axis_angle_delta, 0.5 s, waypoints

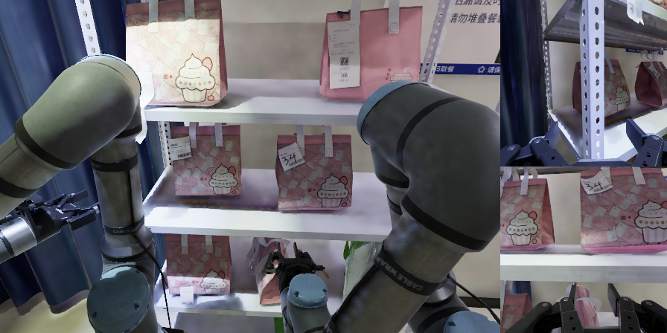R 320 7 349, 99 17 0, 17 -99 -1, 45. L 250 534 517, 91 -42 0, -42 -91 0, 88. Camera -349 10 966, 87 14 -47, 16 -99 0

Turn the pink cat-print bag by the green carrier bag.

right position: 0.9 0.0 -5.0; rotation: 0.01 -0.01 1.00 4.1; gripper: 6.0
left position: 0.0 0.0 0.0; rotation: 0.33 0.03 -0.94 0.1
